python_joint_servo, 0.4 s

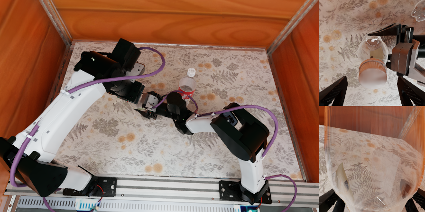R joints 48 125 60 52 -23 -23, 340 135 84, 34 92 -20, 91 -28 30, 68. L joints -28 90 93 -74 -2 -5, 307 152 220, 28 -12 -95, -37 -93 0, 62. Camera -4 50 779, 43 0 -90, 3 -100 2
right.servo_j([0.843, 2.176, 1.044, 0.912, -0.410, -0.406])
right.gripper.move(0.068)
left.servo_j([-0.483, 1.578, 1.619, -1.290, -0.031, -0.093])
left.gripper.move(0.062)

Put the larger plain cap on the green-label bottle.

right.servo_j([0.816, 2.184, 1.061, 0.905, -0.531, -0.219])
right.gripper.move(0.057)
left.servo_j([-0.475, 1.492, 1.628, -1.419, -0.013, -0.091])
left.gripper.move(0.063)
